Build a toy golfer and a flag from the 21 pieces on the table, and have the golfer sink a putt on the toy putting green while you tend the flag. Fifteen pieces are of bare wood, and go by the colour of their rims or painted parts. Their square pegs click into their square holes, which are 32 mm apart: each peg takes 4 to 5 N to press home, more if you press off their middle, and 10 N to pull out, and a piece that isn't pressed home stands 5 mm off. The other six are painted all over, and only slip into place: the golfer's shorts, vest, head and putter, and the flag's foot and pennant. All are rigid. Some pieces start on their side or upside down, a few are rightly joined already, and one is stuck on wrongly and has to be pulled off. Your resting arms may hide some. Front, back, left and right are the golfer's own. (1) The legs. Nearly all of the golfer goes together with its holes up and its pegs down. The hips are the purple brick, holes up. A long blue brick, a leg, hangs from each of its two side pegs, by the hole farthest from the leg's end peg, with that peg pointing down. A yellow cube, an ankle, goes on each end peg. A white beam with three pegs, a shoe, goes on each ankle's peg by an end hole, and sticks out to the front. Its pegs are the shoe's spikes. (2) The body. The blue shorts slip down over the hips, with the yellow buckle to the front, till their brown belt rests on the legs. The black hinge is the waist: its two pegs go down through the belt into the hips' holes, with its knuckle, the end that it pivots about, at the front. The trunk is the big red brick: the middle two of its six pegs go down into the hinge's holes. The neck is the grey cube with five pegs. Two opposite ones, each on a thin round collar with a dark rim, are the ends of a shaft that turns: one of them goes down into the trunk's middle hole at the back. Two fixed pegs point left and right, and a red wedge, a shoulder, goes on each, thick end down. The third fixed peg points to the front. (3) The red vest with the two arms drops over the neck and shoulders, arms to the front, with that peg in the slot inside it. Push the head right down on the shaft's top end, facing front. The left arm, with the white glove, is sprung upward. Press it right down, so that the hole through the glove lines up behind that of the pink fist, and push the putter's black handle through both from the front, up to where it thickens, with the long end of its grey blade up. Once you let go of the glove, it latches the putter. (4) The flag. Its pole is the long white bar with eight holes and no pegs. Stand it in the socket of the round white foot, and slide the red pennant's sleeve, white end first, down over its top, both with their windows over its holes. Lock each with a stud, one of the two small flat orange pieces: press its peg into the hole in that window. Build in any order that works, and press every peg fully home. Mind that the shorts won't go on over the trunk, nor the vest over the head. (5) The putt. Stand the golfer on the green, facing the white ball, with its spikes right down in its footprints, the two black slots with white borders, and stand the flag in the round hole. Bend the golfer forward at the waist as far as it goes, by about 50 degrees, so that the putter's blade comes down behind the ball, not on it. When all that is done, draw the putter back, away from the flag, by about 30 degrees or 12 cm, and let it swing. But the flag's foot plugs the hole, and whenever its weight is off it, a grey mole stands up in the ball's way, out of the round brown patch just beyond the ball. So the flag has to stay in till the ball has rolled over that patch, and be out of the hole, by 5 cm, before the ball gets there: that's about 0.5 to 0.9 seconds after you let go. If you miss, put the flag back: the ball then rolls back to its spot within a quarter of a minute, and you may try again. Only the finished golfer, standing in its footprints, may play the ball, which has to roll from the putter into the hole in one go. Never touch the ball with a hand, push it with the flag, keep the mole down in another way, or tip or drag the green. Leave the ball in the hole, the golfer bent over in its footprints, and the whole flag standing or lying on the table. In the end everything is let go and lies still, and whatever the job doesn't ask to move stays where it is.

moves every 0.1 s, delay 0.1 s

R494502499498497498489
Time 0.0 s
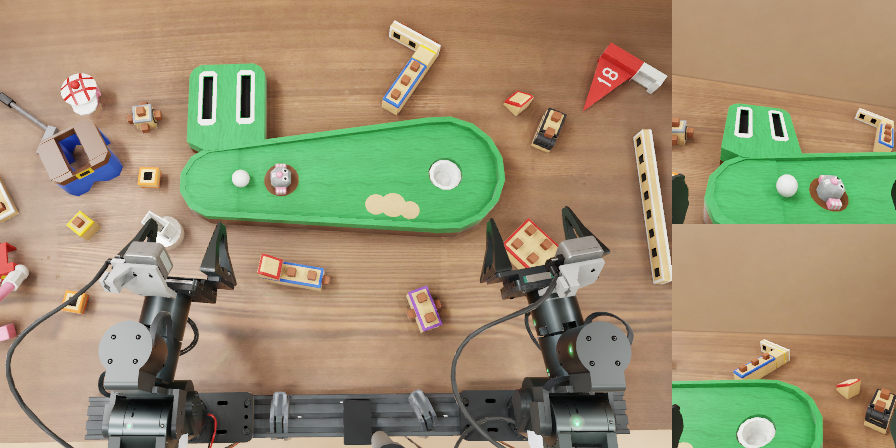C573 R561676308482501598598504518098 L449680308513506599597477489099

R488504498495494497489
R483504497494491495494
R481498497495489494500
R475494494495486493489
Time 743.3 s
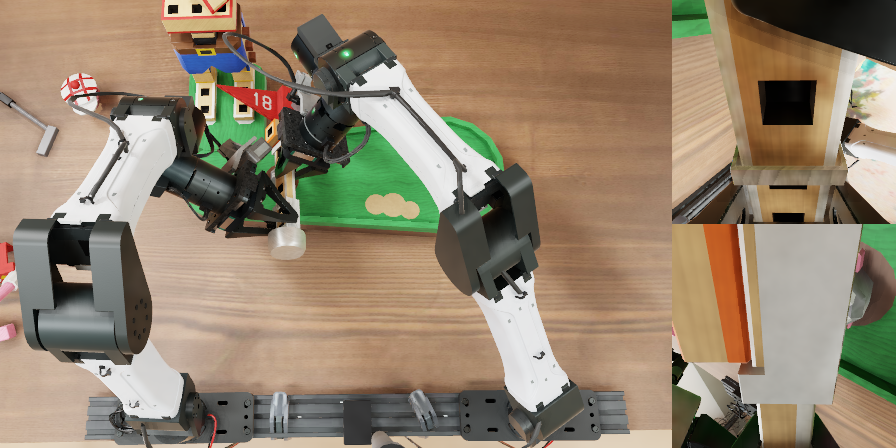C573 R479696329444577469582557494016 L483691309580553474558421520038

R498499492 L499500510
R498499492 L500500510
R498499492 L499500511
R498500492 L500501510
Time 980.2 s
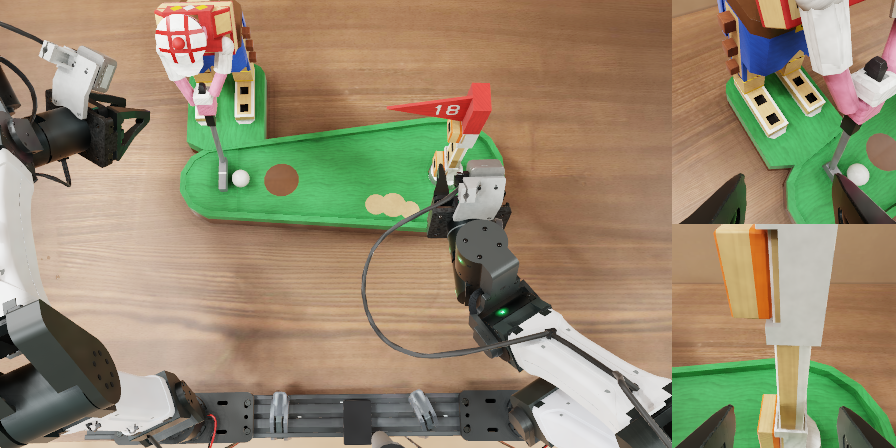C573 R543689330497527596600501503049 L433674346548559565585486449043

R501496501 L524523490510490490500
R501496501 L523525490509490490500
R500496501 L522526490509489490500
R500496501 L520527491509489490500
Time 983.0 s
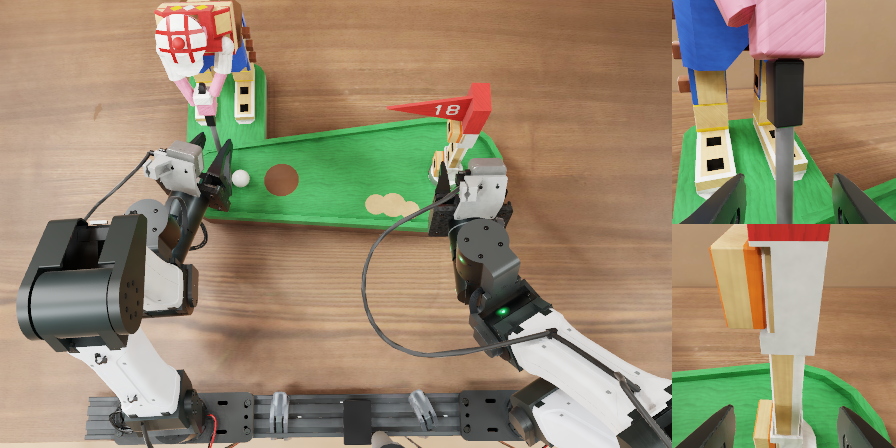C573 R543688330498526596600500502049 L454697346530507595595490471043

L496502496
L496502496
L497502496
L497502496
L497502496
L497502496
L497502496
L497502496
L497502496
L497501497
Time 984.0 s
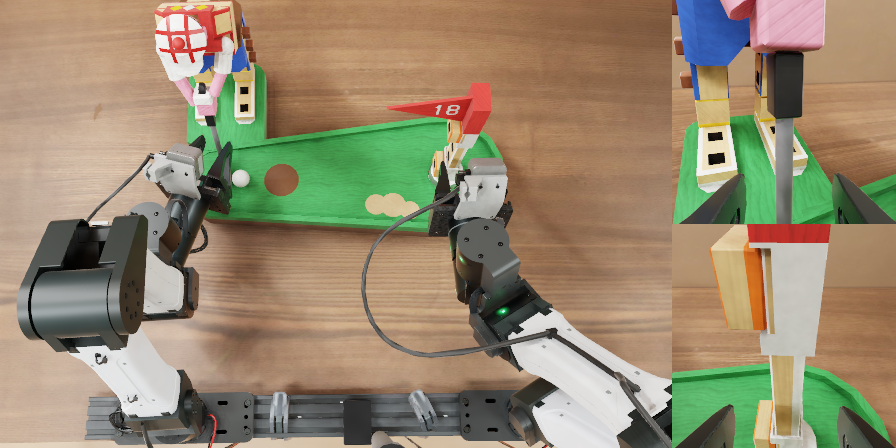C573 R543688330498526596600500502049 L453698345529507595595490472043

L497500499
L498499500
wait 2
L502499507501497501500
L502499507
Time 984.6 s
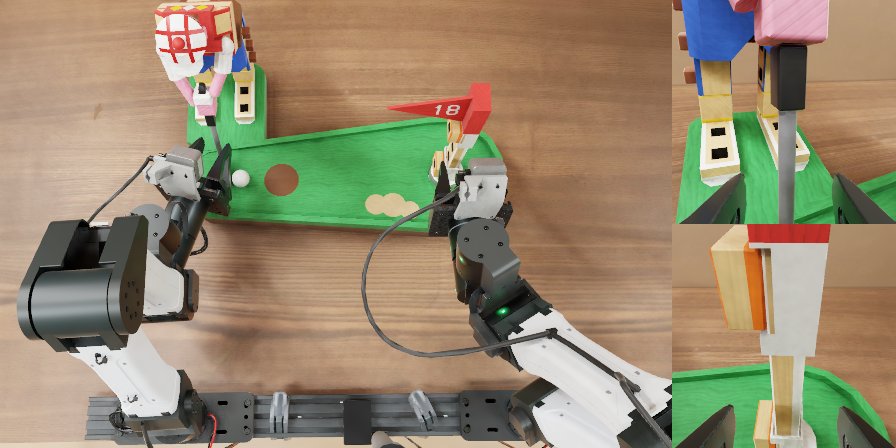C573 R543688330498526596600500502049 L453698345528508596596490473043

L502498507
L499496507
L499496506
L500496506
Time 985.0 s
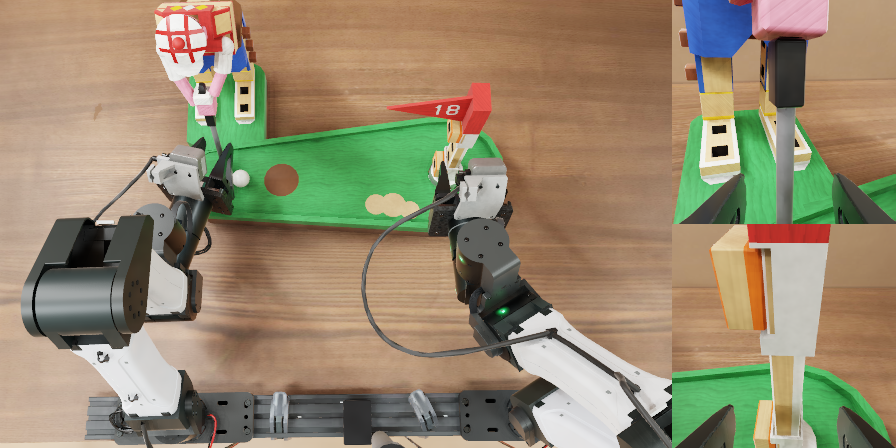C573 R543688330498526596600500502049 L453699345526509596596490475043

L501496505
L501496505
L501496505
L501496505
L501496505
L501497504
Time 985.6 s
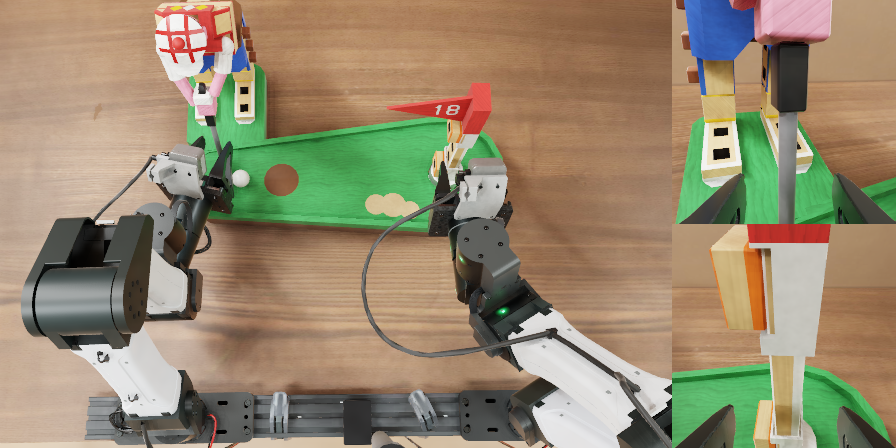C573 R543688330498526596600500502049 L453698346525508596596490475043

L501499503
hold
hold
hold
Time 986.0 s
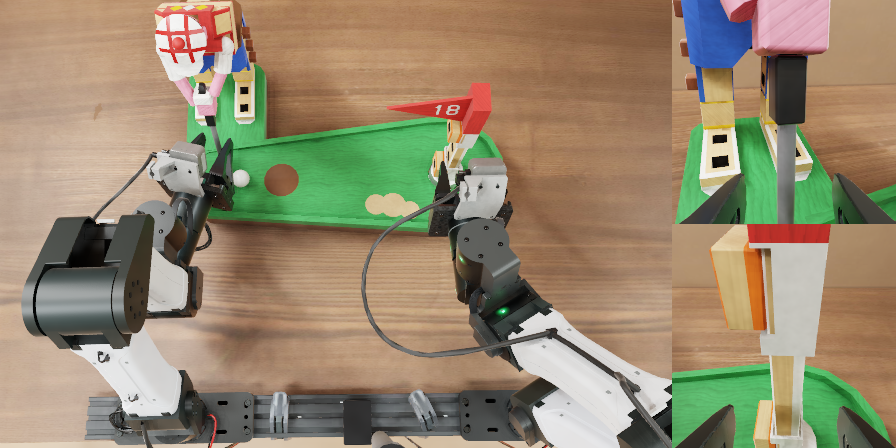C573 R543688330498526596600500502049 L454697347526507596596490475043

hold
L503503504
L503503503
L502502502
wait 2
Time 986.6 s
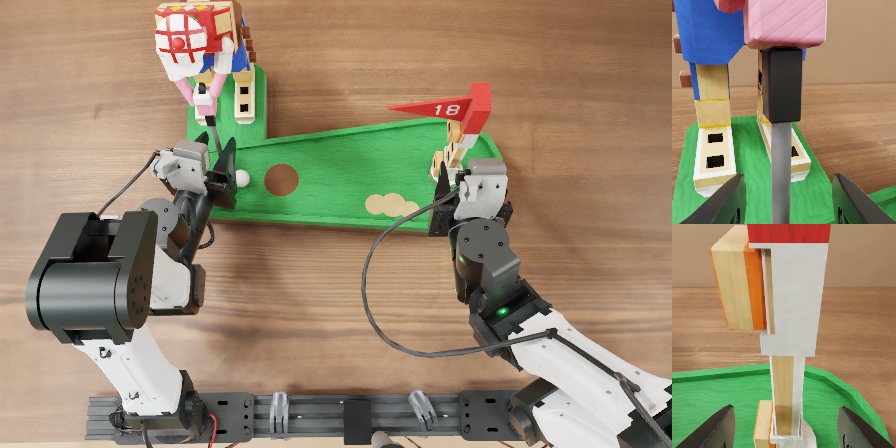C573 R543688330498526596600500502049 L454698347526507596596490475043

hold
L502500503
L502500503
L501500502
hold
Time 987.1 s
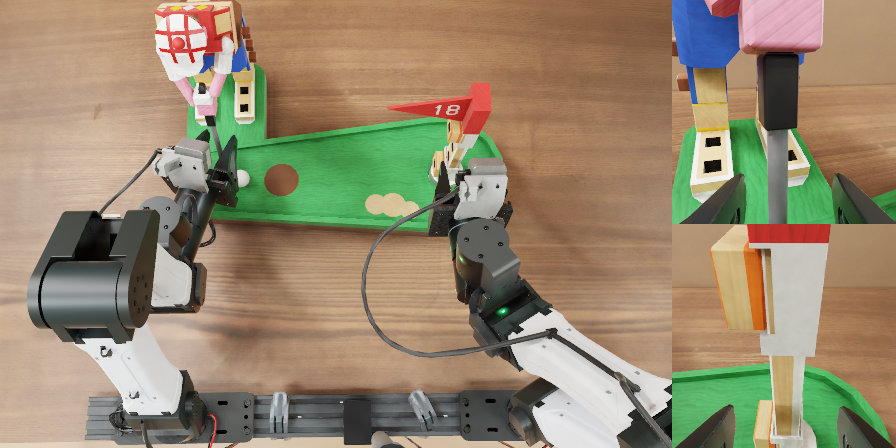C573 R543688330498526596600500502049 L455698348526507596596491475043

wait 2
R498497508501500501500 L498496500498506501500
R496494517502500501500 L496492500496512503500
R497498521502501501500 L498484499497518503500
R498505519 L502476499500521503500
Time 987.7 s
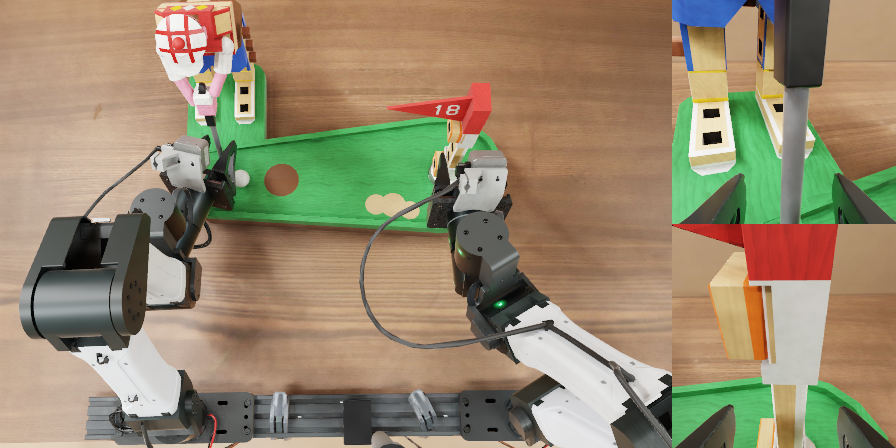C573 R542685335499523597600502500049 L453702349531518593595487471043

R500510519 L507481497499523503500
R500510519 L509484495500521503500
R499508517499500499500 L508483496503518503500
R499510507498499498500 L507483496503517503500
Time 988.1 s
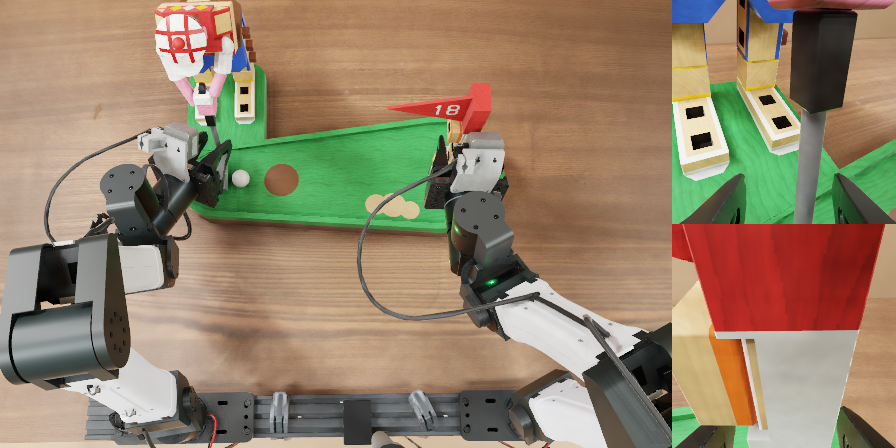C573 R543687341500523597600502499049 L453702348545526585589484458043

R501511500497500498500 L504485497502515503500
R503512496497500499500 L502482497503514503500
R504512496497500499500 L502481498506511503500
R503512496497500499500 L502483498505512503500
